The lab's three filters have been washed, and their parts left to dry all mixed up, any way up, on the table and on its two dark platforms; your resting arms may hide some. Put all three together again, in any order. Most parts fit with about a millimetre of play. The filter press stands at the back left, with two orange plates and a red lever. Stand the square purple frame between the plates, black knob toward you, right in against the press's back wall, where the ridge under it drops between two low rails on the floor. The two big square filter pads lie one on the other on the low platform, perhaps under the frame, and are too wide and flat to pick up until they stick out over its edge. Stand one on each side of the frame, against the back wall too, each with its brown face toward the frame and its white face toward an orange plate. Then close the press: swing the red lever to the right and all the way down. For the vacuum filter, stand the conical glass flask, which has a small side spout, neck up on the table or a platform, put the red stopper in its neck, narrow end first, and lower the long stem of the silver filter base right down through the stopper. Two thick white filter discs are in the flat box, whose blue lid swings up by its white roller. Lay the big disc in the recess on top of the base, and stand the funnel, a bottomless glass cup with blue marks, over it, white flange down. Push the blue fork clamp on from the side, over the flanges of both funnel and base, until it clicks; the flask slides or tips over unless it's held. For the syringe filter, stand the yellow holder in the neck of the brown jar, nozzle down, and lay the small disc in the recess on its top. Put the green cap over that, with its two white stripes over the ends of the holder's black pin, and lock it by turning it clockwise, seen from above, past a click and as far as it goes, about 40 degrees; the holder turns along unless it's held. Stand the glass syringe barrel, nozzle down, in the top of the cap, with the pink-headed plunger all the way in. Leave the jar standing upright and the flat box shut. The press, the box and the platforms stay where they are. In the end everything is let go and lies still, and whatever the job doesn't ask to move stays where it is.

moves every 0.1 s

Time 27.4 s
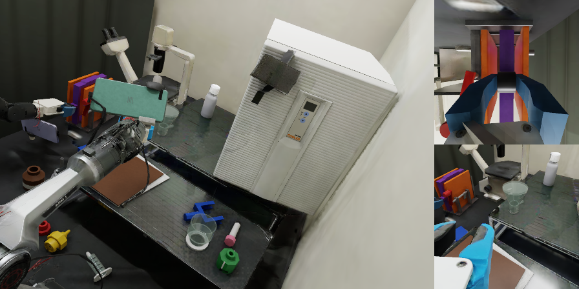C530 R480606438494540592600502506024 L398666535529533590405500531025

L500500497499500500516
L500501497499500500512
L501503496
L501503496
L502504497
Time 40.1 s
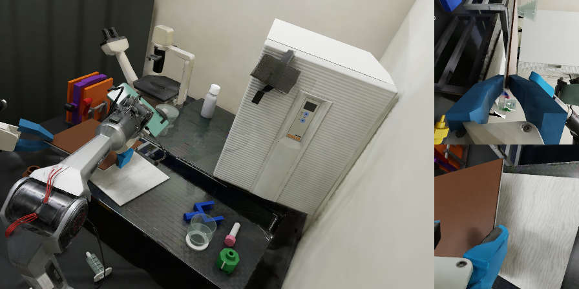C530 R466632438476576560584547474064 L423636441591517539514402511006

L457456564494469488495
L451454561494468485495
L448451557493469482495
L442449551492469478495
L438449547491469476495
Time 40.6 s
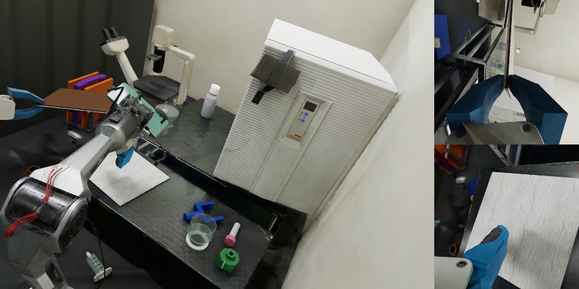C530 R466632438476576560584547474064 L404622464570508571488403523006

L434453541487469471495
L430456536484469466495
L435470527479472463495
L444482518476476461495
L461501507471481461495
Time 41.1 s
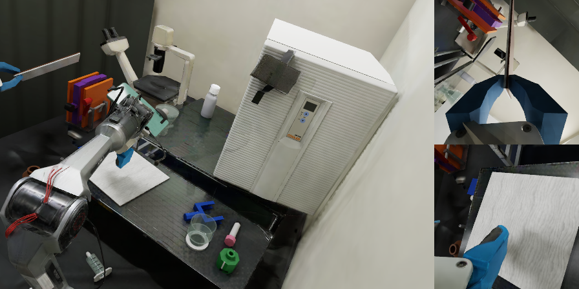C530 R466632438476576560584547474064 L380613478538509592438428532006

L475515499467486462495
L495529487463491465495
L511537478461495468495
L529543468458498473495
L538543463456500477495
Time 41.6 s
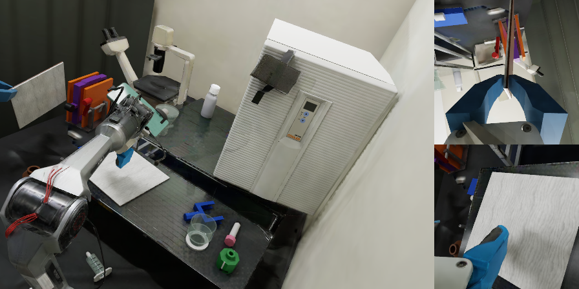C530 R466632438476576560584547474064 L381629471537542583412486546006

L535536488463494486495
L528526514471489495495
L513510540486486502495
L501496554498487506495
L499490550504492506495
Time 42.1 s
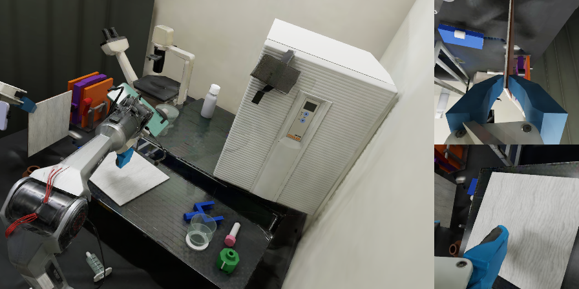C530 R466632438476576560584547474064 L390641479526568569406503533006

L499487542506495504495
L503487531505498501495
L506486525504500500495
L505486519505501499495
L504487517506502500495
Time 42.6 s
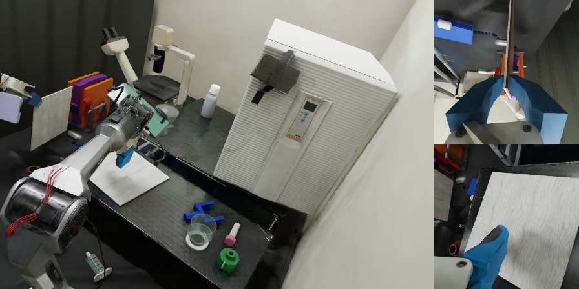C530 R466632438476576560584547474064 L390641486522569569404502529006

L504488517507502500495
L505488517507502500495
L505488516507502500495
L505488516507502500495
L505488516507502500495
L505488516507502500495
L503488514507503499495
L502487512507504498495
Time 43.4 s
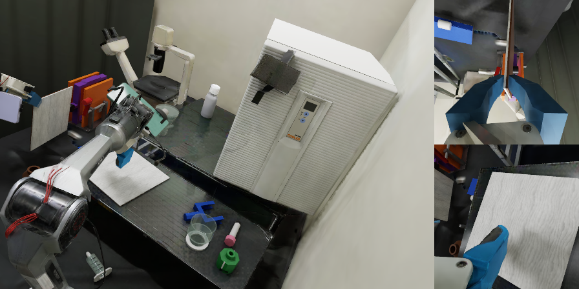C530 R466632438476576560584547474064 L390641486522569568404502529006

L501487510507505498495
L501486507507506498495
L501486505507506497495
L501485503506506497495
L500500500500500500495
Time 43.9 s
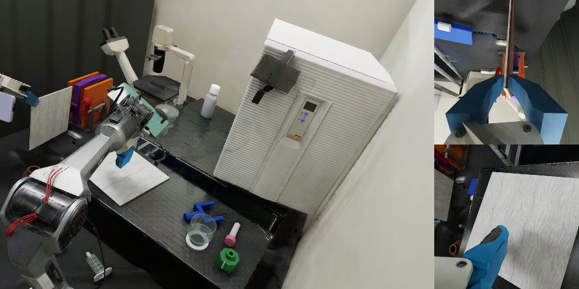C530 R466632438476576560584547474064 L388641486526569568406503533006

L500500500500500500495
L500498500
L499495501
L500495500
L499495497
L498495495
L498495495
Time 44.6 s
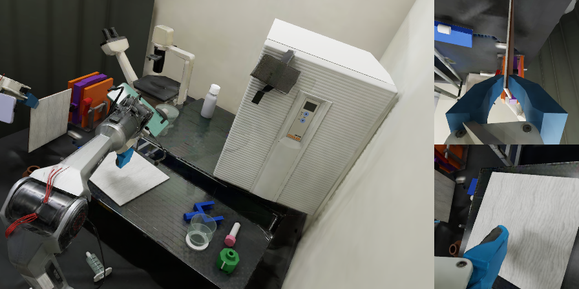C530 R466632438476576560584547474064 L388643486525570567405504532006

L497493493
L496492491
L497492492
L497493494
L498492496
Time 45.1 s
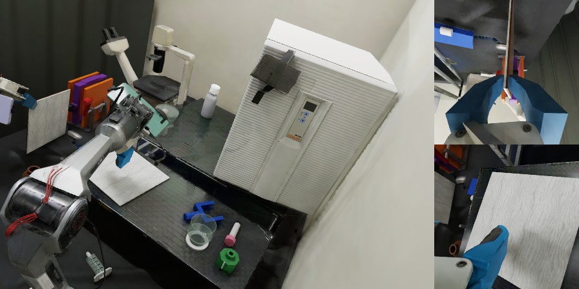C530 R466632438476576560584547474064 L387643484525570567405504532006

L498492497
L498493498
L498492498
L499493499
L499495499
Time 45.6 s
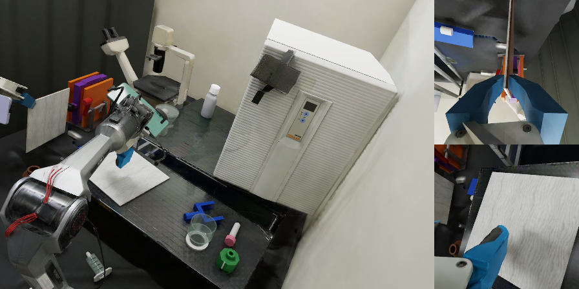C530 R466632438476576560584547474064 L387642483526569568405503532006

L500497500
hold
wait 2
L501497500501501499495
L501495499
L501493499502502498495
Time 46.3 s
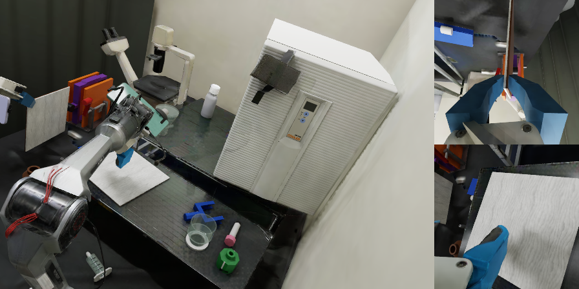C530 R466632438476576560584547474064 L386641483526568568406502534006

L502492499502503497495
L503491499503503497495
L503491499503503497495
L503491500503502496495
L503490500503502496495
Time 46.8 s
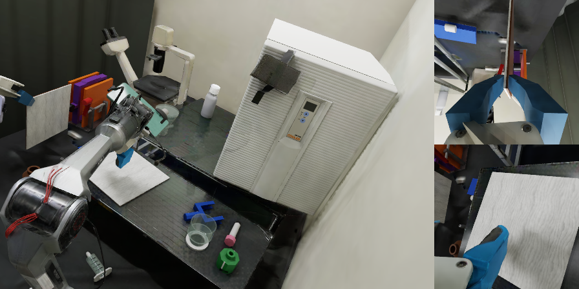C530 R466632438476576560584547474064 L387638482530566569407503538006

L503492501502502497495
L503495501501501497495
L503496504
L504496507
L504496509
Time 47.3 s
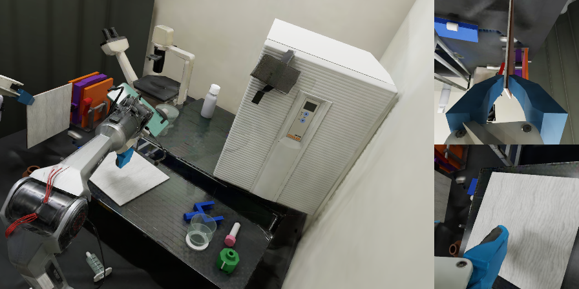C530 R466632438476576560584547474064 L387638482532565569408504539006

L505496511
L506496512
L507495512
L507495512
L507495513
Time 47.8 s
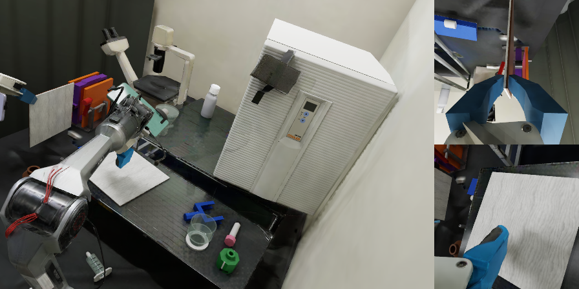C530 R466632438476576560584547474064 L388638485532565569408504539006

L506495512
L506495512
L506495513
L506495512
L506495513
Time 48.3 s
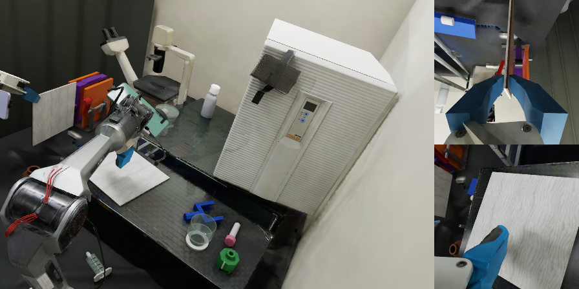C530 R466632438476576560584547474064 L389638488532565569408504539006

L506495513
L506496512
L506496512
L506495513
L506495513
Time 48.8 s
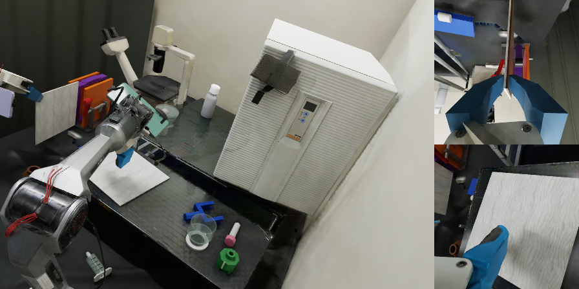C530 R466632438476576560584547474064 L390638490532565569408504539006

L506495513
L506495513
L506495512
L506495513
L506495514
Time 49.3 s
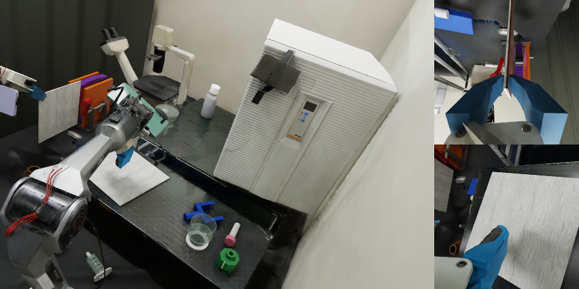C530 R466632438476576560584547474064 L391638493532565569408504539006

L506495513
L506495513
L506495513
L505495512
L505495513
